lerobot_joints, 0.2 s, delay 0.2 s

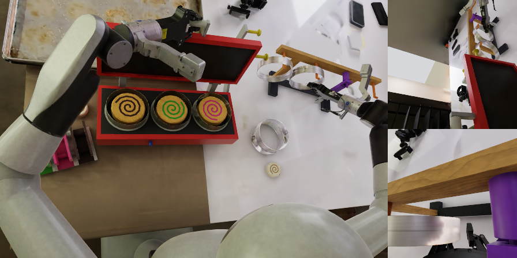R joints -69 107 56 -53 122 45 15, 561 -570 100, 71 20 -67, -23 -83 -50, 23. L joints -84 35 58 -78 -12 -2 -45, 594 -9 344, 49 -83 -26, -44 2 -90, 19. Camera 153 203 864, 29 -31 -91, -11 -95 29
{"right_j1.pos": -69.2, "right_j2.pos": 106.9, "right_j3.pos": 55.5, "right_j4.pos": -52.8, "right_j5.pos": 122.1, "right_j6.pos": 45.2, "right_j7.pos": 14.6, "right_grip.pos": 33, "left_j1.pos": -84.1, "left_j2.pos": 34.6, "left_j3.pos": 58.4, "left_j4.pos": -78.1, "left_j5.pos": -11.8, "left_j6.pos": -2.2, "left_j7.pos": -44.9, "left_grip.pos": 28}

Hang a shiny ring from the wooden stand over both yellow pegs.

{"right_j1.pos": -69.0, "right_j2.pos": 107.0, "right_j3.pos": 55.3, "right_j4.pos": -52.8, "right_j5.pos": 122.2, "right_j6.pos": 45.2, "right_j7.pos": 14.6, "right_grip.pos": 0, "left_j1.pos": -84.1, "left_j2.pos": 34.6, "left_j3.pos": 58.4, "left_j4.pos": -78.1, "left_j5.pos": -11.8, "left_j6.pos": -2.2, "left_j7.pos": -44.9, "left_grip.pos": 0}
